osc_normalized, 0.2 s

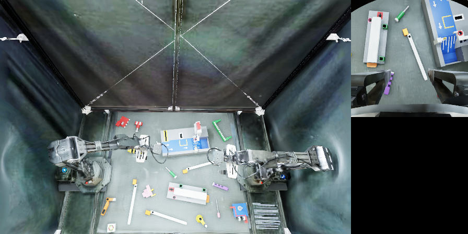R 14 -224 224, 6 38 -92, 99 -10 3, 62. L 121 170 62, 6 -14 -99, 99 -11 7, 48. Camera -204 28 1219, 43 -3 -90, -1 -100 3

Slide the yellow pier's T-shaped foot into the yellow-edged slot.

[-0.041, -0.165, 0.081, -0.093, 0.012, 0.082, -1.00, 0.117, 0.084, 0.022, 0.102, 0.036, -0.020, -0.54]
